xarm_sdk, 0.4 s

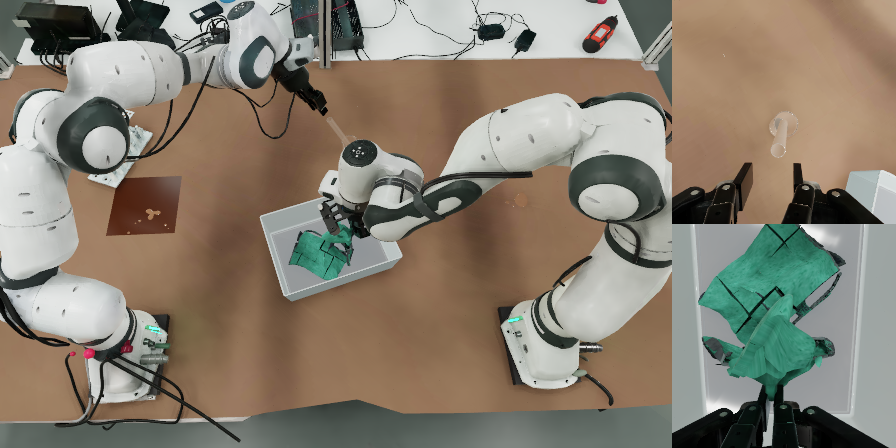R 263 -58 103, -1 0 -100, 94 33 -1, 9. L 589 35 216, 1 -47 -88, -72 -61 32, 37. Camera -236 19 1145, 44 -2 -90, -3 -100 1
right.set_servo_cartesian([262.9, -57.7, 103.1, -179.6, 0.0, 109.4])
right.set_gripper_position(85)
left.set_servo_cartesian([589.0, 35.0, 216.2, 160.1, -20.0, -42.6])
left.set_gripper_position(365)

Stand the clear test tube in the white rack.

right.set_servo_cartesian([270.7, -78.4, 78.6, -179.9, -0.1, 109.3])
right.set_gripper_position(4)
left.set_servo_cartesian([590.7, 33.6, 215.1, 160.1, -20.1, -42.6])
left.set_gripper_position(362)
